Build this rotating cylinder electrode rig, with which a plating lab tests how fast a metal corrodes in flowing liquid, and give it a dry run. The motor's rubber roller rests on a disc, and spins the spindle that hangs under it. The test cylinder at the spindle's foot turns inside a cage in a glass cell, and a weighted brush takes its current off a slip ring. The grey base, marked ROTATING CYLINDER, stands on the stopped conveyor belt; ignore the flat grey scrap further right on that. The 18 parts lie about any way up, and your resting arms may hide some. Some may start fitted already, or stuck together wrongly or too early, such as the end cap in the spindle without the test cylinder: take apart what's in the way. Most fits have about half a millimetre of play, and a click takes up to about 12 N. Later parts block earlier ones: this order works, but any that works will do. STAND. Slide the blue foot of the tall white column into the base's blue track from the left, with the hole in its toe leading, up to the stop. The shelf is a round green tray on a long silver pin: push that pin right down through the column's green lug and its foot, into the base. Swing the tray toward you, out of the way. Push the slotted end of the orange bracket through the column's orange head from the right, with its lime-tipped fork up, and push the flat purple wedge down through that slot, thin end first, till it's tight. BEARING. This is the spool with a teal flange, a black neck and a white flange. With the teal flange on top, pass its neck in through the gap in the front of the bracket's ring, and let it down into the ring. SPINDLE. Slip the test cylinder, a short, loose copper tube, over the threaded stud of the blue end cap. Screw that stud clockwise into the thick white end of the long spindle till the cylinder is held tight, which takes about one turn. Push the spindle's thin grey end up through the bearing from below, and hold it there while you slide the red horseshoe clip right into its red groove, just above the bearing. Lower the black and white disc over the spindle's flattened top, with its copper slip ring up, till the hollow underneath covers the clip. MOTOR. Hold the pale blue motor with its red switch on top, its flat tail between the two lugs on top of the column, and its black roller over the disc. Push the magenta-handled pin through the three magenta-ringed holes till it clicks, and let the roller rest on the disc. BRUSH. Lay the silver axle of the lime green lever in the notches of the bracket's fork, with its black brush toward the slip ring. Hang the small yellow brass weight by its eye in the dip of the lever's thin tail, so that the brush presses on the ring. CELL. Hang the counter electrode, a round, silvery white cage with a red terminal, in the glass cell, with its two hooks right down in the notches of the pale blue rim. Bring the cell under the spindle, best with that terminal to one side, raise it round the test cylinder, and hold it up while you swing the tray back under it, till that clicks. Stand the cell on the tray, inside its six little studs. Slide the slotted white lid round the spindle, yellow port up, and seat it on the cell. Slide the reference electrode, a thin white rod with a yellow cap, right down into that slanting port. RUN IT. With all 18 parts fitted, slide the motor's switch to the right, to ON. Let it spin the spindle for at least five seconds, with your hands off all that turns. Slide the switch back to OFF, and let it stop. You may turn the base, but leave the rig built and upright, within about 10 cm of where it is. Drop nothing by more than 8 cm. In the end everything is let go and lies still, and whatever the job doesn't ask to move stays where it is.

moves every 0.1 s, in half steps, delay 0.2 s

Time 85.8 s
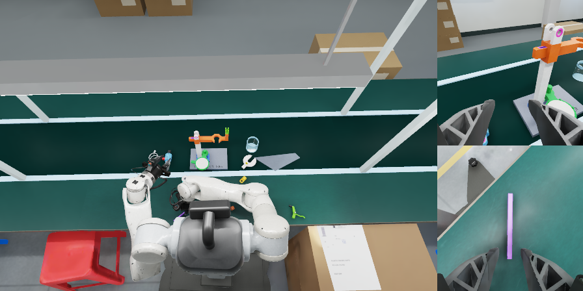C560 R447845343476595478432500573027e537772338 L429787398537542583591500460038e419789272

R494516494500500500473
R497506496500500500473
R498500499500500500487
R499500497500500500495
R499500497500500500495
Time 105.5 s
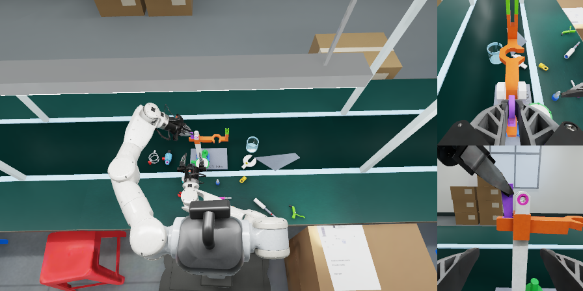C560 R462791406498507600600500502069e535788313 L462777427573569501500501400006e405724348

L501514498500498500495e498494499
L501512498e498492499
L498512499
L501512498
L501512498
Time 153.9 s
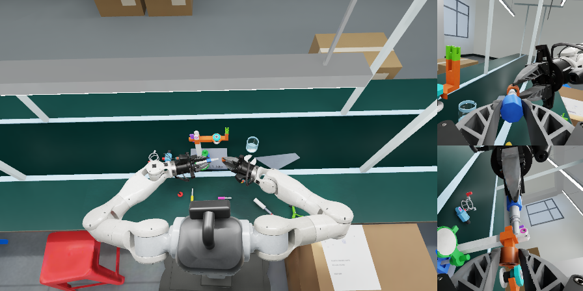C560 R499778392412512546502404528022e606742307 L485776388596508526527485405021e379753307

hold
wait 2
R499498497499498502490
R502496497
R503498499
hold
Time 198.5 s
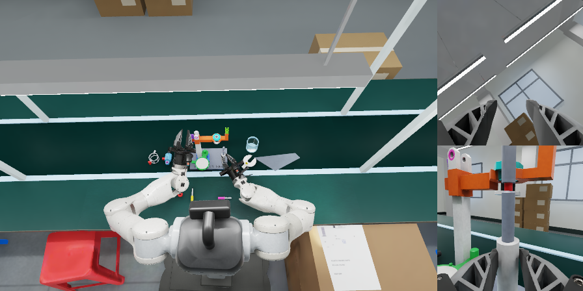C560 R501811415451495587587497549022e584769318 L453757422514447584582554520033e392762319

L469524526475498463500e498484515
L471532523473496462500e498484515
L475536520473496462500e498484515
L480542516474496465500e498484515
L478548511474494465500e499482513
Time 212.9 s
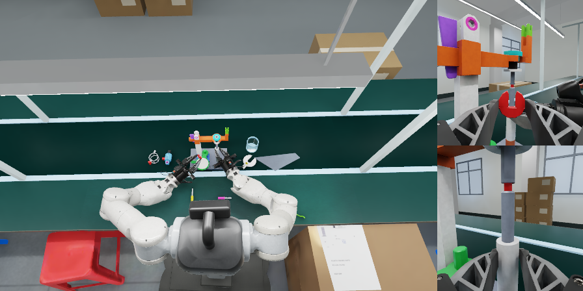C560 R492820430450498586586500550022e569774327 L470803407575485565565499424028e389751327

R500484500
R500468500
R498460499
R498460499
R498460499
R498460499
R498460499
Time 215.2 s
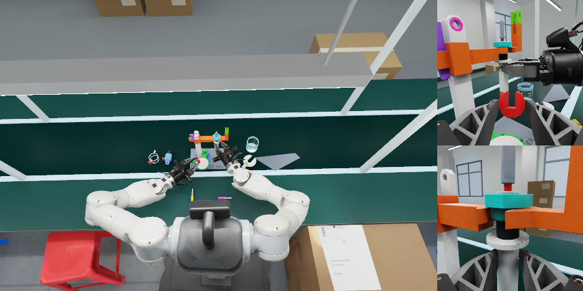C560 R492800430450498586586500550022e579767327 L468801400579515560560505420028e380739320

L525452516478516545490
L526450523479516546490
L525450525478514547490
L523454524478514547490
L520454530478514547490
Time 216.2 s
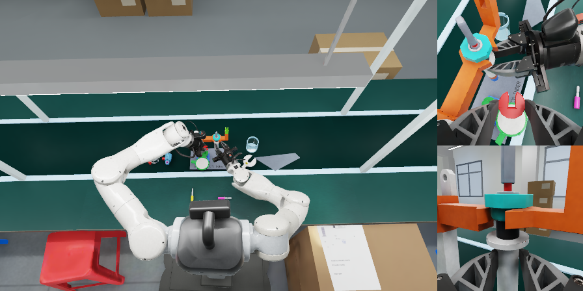C560 R492800430450498586586500550022e579767327 L480782413538591514529503404028e403709343

L529512564497498517490e618496531
L510516531500498509490
L500506512
L494500506
hold
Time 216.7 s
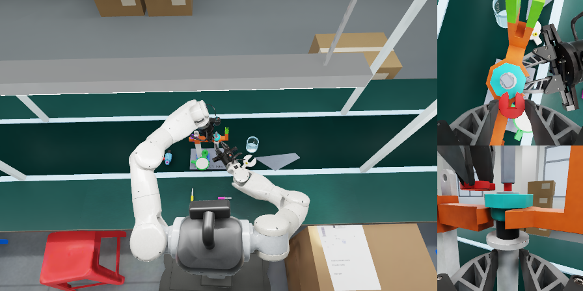C560 R492800430450498586586500550022e579767327 L487782425524597508526501404028e430703354

hold
hold
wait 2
L504500500500498500490
L508498502
L508498502500496500490
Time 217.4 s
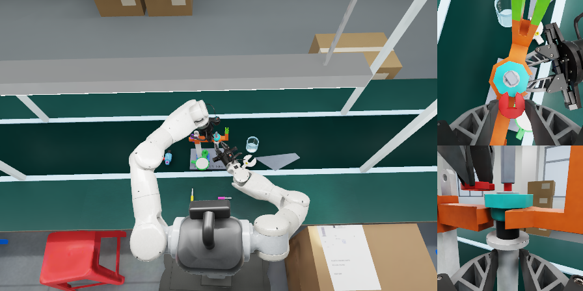C560 R492800430450498586586500550022e579767327 L486782425524597508527502404028e430704354

L508498502498494499490
L509498500
L509498500500496500490
L509498500
L511500501e517490498
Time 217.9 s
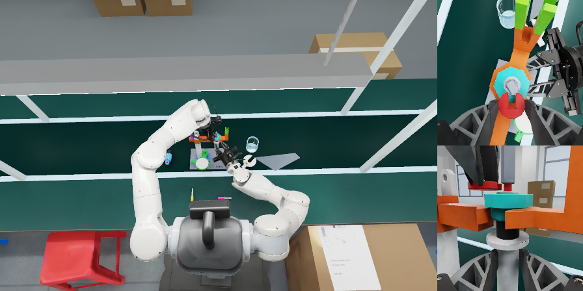C560 R492800430450498586586500550022e579767327 L488781426523597509530502405028e432704354

L510500503e519488499
L506496506
L507496504
L508498502
L510498503
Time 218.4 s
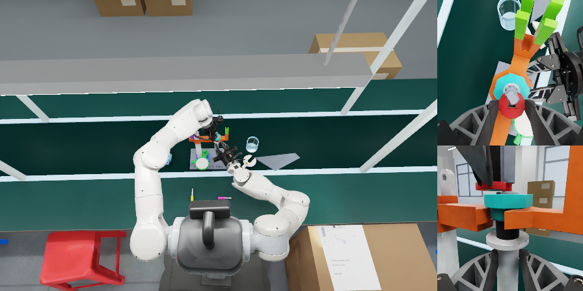C560 R492799430450498587587500550022e579767327 L490782426523597509530502405028e435703354

L511498501
L509498500
L511498501
L511498501e519494499
L509498500e517492498
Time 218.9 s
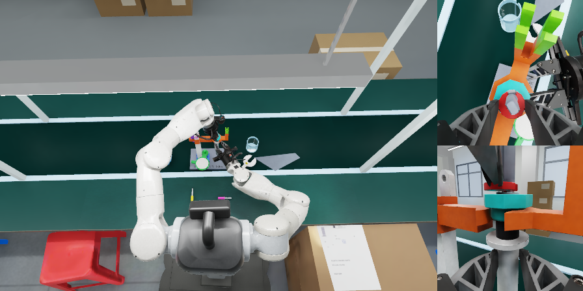C560 R492799430450498587587500550022e579767327 L492782427523597509530502405028e437703355

L506498501
L504498500
L503498499
L503496499
L503496499
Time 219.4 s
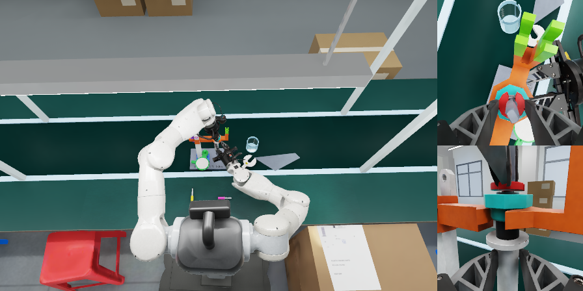C560 R492799430450498586587500550022e579767327 L493782427523597509530502405028e440703355

L503498499
hold
hold
hold
L500500500
hold
hold
hold
L502500501
L503498502
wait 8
L501500498500500500514
L501500498500500500508
L500500500500500500506
L495504502
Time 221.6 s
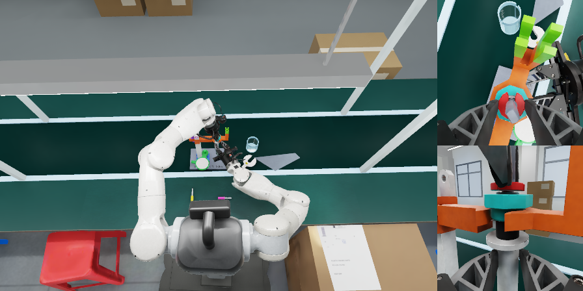C560 R492800430450499586586499550022e579767327 L494781427524597509530501405037e440703355

L495504502
L496504500
hold
hold
hold
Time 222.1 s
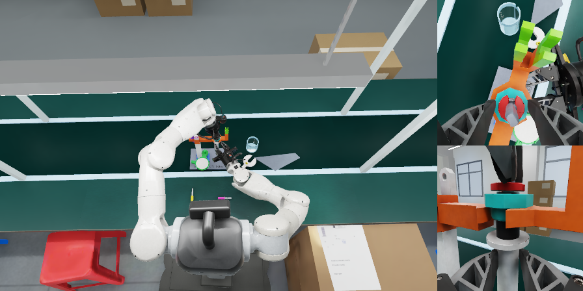C560 R492800430450498586586500550022e578768327 L494781427523597509530502405036e440702355

hold
R500500500
R500504500
R500508500
R500508500
R498506499
R498504499
R498504499
R498506499
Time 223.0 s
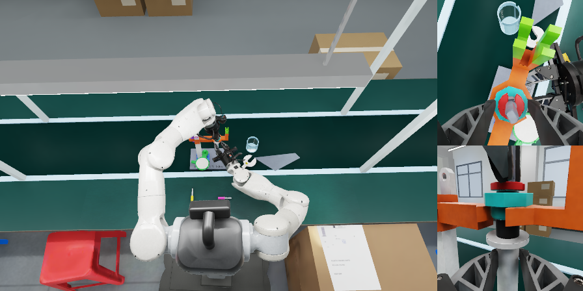C560 R492800430450498587587500550022e578768327 L494781427523597509530502405036e440702355

R499506497
R500500500
hold
R503498499
R501498498
R500498500
R502498501502500501514
R502498501502500501514
R500500500500500500512
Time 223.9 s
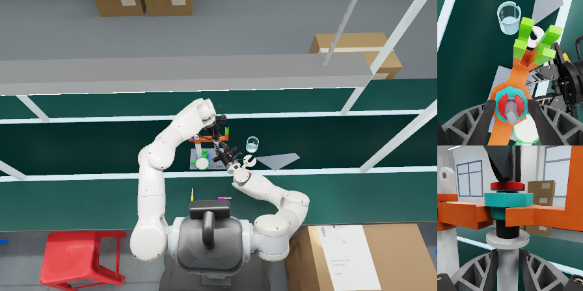C560 R492800430450498586586499550023e578768327 L494781427523597509530502405036e440702355

hold
hold
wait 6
R512500479 L494476499
R526502457 L489450496
R533506445 L488436498
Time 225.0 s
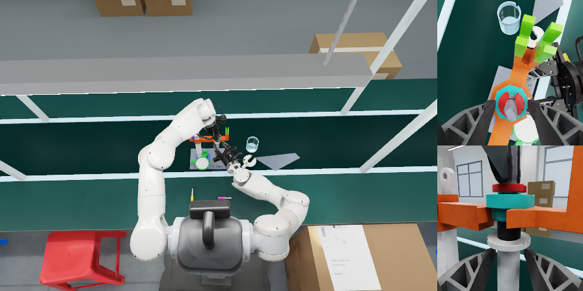C560 R493799429450498586586500550034e580767326 L493780427523597509530501405036e439701354

R531504444 L487440495
R517502466 L493464496
R504504489 L498488499e506486494
hold
hold
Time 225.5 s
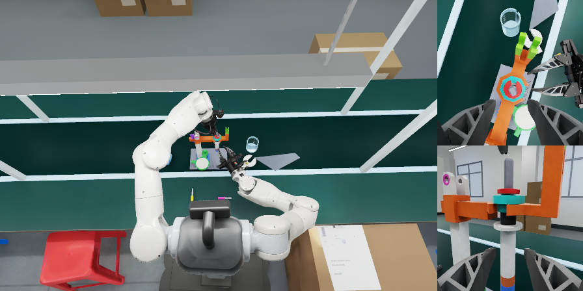C560 R498800419450498586586500550034e587765320 L491770426524597509531501405036e438695352

hold
L504498500
hold
hold
hold
hold
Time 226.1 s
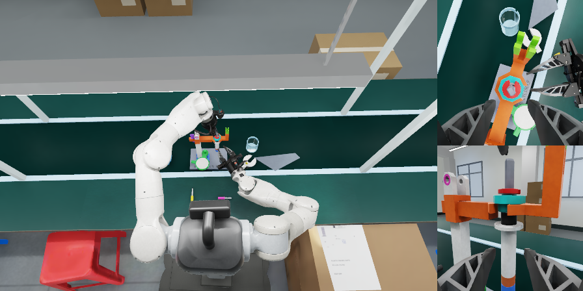C560 R498800419450498586586500550034e586765320 L491770426523597509530501405036e436694351

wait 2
L494508483501498498500
L489518466503496495500
L488530443502498492506
L490536431500498491506
L484546409501496489507e411486467
L478556392505494487500e401490456
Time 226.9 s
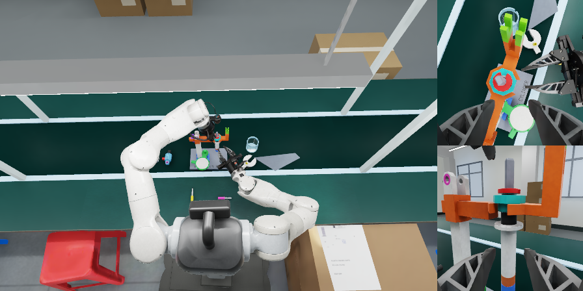C560 R498800419450498586586499550034e586765320 L488774418528595513534503406041e423693348

L474564383505494487500
L477564380504496484500
L479566385503496483500
L479572385502496485500
L479576390503494486500
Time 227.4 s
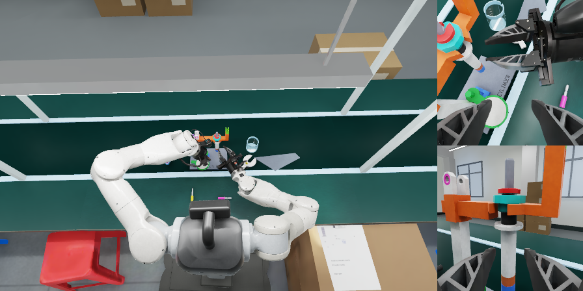C560 R498800419450498586586499550034e586765320 L481788393540589523542504409045e399696337

L479576393503494486500
L480580395502496485500
L481582398502496485500
L479584402502494488500
L480584404502494488500
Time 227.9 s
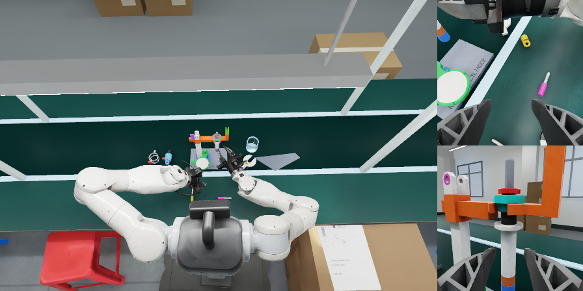C560 R498800419450498586586499550034e586765320 L475808369550581530548503412045e384710327

L480586404501492487500
L477588405501492487500
L480578416501494489500
L479568431502494492500
L486548451501496494500
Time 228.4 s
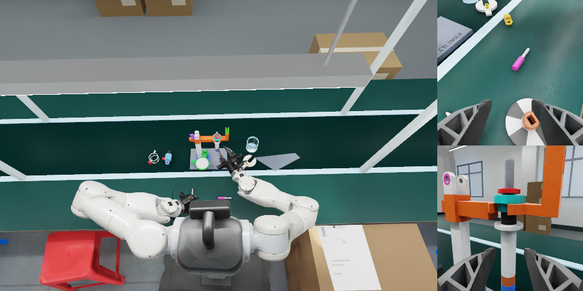C560 R498800419450498586586499550034e586765320 L470829347557573537553501415045e379724322

L488536464499498497500
L495516484
L498506492
hold
hold
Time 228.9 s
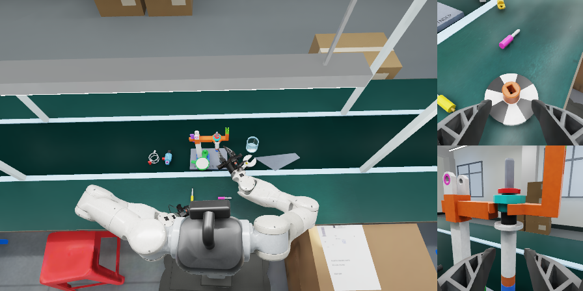C560 R498800419450498586586499550034e586765320 L468836339559571539555500416045e380732323

L513520510500502496500
L528538520499504493500
L525538521
L519528515
L516520513
L514518512
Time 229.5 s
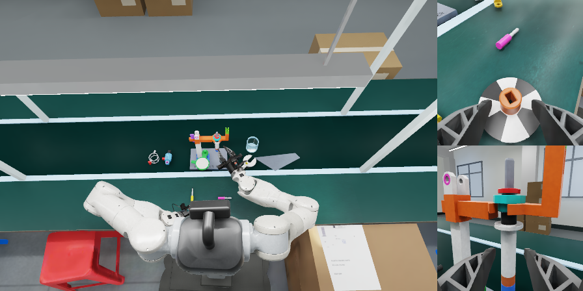C560 R498800419450498586586499550034e586765320 L473843343562569537553498415045e384736328

L508510507500500500460
L501502503500500500460
L501500503500498500469
L502500501500500500475
L500500500500500500475
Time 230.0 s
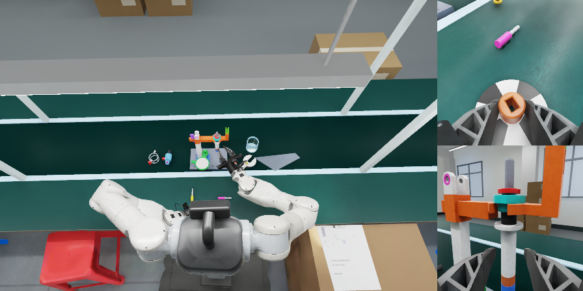C560 R498800419450498586586499550034e587765320 L474845344561569537553498415026e386739330

L500500500500500500475
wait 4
R505480491503500502514 L499470502
R512460482508500507514 L499442502
R515450476510498508522 L507418508
R515450476509498505515 L509408516498502499490
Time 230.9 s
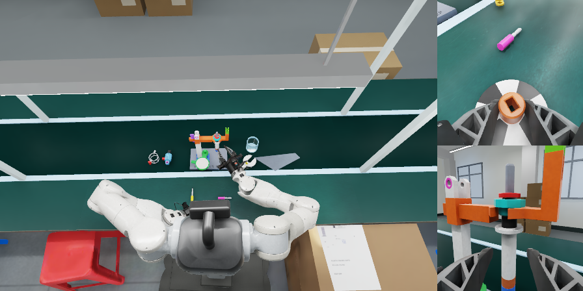C560 R499796418450495586586500550047e588764319 L474839345561570538554499416026e384734328

R516442475509498505516 L514394540500506500490
R518436471510498508509 L518388558501508498490
R512460482506500506505 L520392575501508498490
R504488493 L519398581503510499490
L520404591504510500490
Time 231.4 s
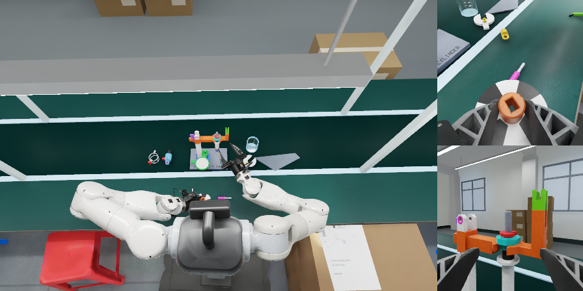C560 R503783412449486585586501551070e594760315 L476815356562571533550497413026e379719322

L519412597503510499490
L520414600503510499490
L516416603503510502490
L516414603503510502490
L516414603503508499490
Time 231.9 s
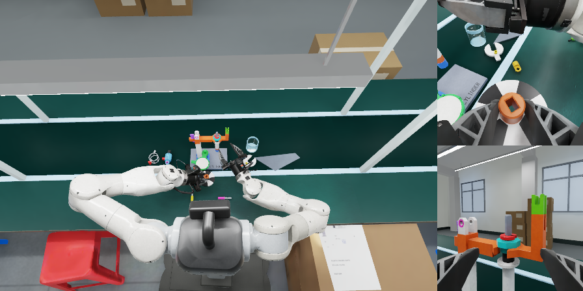C560 R503783412449486585586501551070e595760315 L482792379566571527540498408026e383706325

L516414603503508499490
L515416602502510501490
L516420607502510501490
L517426614504508500490
L519458614503508499490
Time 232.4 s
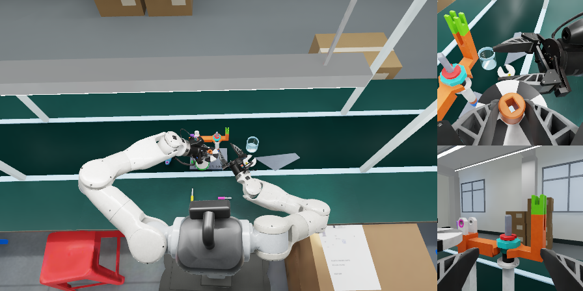C560 R503783412449486585586501551070e595759315 L487771403568571520530498405026e395698335

L523486611502508501490
L524504589
L525504566
L514504533
L504498509
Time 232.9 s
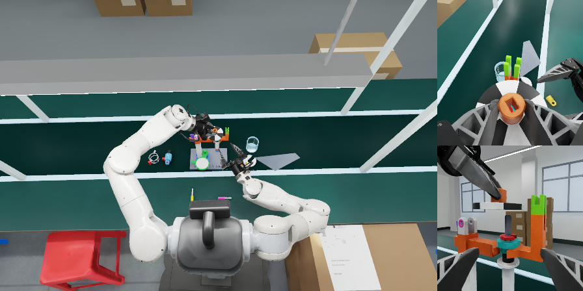C560 R503783412449486585586501551070e595759315 L493767427568571517525499403026e411699347

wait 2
L503498499
L503498499
hold
L505502498500504496490
L509506496502508492490
L503508499503504495490
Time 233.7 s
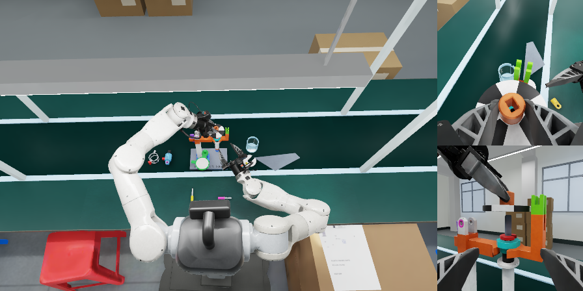C560 R503783412449486585586501551070e595759315 L495767427570570517524499403026e414701349

L497504501
hold
hold
hold
hold
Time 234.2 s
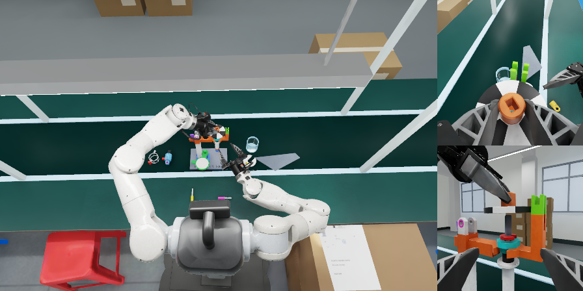C560 R503783412449486585586501551070e595759315 L495768427571568516522500402026e413702349

hold
L498502499499498502490
L498506499
L500508500
L499510502
L499510502
L497510501
L497512501
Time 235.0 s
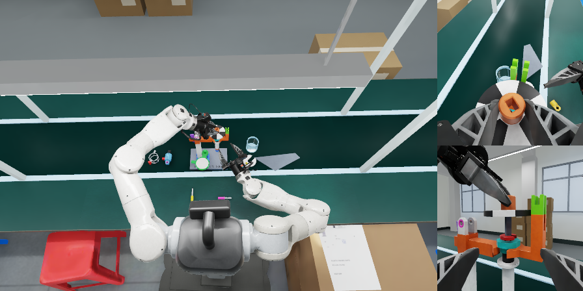C560 R503783412449486585586501551070e595759315 L495769427571568516523500403026e413702349

L498514499
L500512500
L500512500
L500512500
L498514499
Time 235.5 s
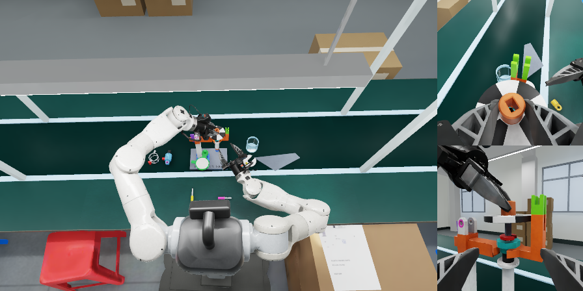C560 R503783412449486585586501551070e595759315 L495771427571568517523500403026e413703349

L498512499
L500512500
L500512500
L500512500
L497512501
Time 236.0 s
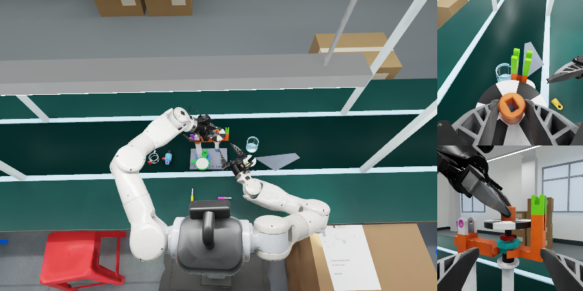C560 R503783412449486585586501551070e595759315 L495774427571568517523500403026e414705350

L500512500
L500512500
L500512500
L500512500
L500512500
